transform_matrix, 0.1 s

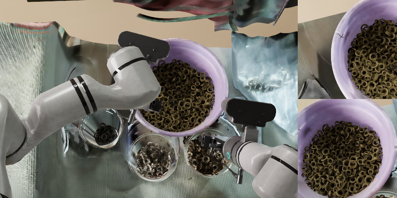R 299 -144 137, 36 17 -92, -9 -97 -22, 22. L 376 16 170, 13 -4 -99, -33 -95 0, 15. Camera 113 12 1063, 30 -1 -95, -4 -100 0
right matrix: 0.928 -0.095 0.361 0.299 -0.167 -0.970 0.175 -0.144 0.334 -0.223 -0.916 0.137; gripper: 0.022
left matrix: 0.937 -0.327 0.126 0.376 -0.324 -0.945 -0.044 0.016 0.134 0.001 -0.991 0.170; gripper: 0.015

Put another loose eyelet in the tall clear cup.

right matrix: 0.927 -0.004 0.374 0.346 -0.056 -0.990 0.127 -0.124 0.370 -0.139 -0.918 0.154; gripper: 0.023
left matrix: 0.956 -0.286 0.066 0.360 -0.285 -0.958 -0.024 0.072 0.070 0.005 -0.998 0.173; gripper: 0.008
